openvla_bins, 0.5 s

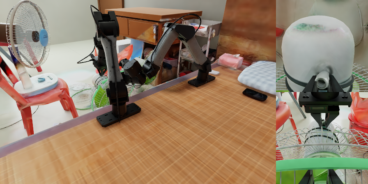R -113 -89 969, -70 -13 70, 69 -38 62, 16. L -242 -120 1113, -20 74 64, 68 -36 64, 13. Camera 472, 0 -87 -50

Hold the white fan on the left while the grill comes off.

124 120 130 126 130 129 0 130 132 129 129 128 128 0
